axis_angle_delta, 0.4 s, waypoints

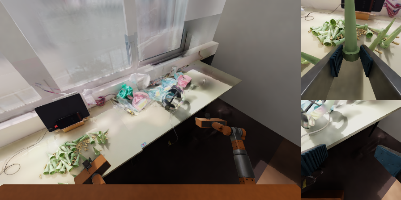R 605 -389 98, 75 0 -67, -1 -100 -1, 88. L 304 361 88, 57 63 -53, 75 -66 2, 30. Base. Camera 59 -1 841, 71 0 -71, 0 -100 0

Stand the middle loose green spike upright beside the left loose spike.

right position: 0.0 0.0 0.0; rotation: 0.43 0.78 0.45 0.1
left position: -3.2 -0.6 -5.9; rotation: 0.70 -0.62 -0.35 19.6; gripper: 1.8
base: 0.0 0.0 0.0
